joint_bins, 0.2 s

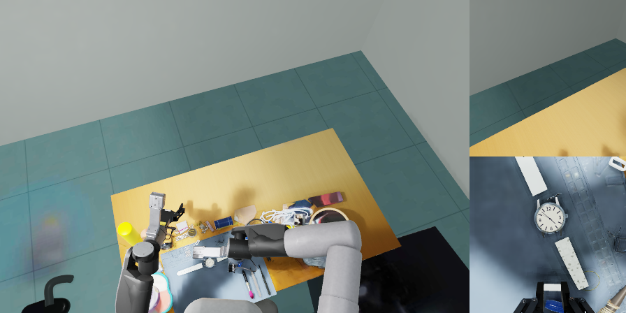R joints 86 17 -121 -100 85 54 -5, 302 0 34, 1 8 -100, 100 -10 1, 19. L joints 7 17 3 -126 -23 61 7, 470 219 190, 82 -11 -57, -15 -99 -2, 70. Camera 65 3 1325, 47 -1 -88, 1 -100 2

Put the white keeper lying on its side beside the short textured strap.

128 125 121 132 130 121 128 33 128 128 128 128 128 128 128 255
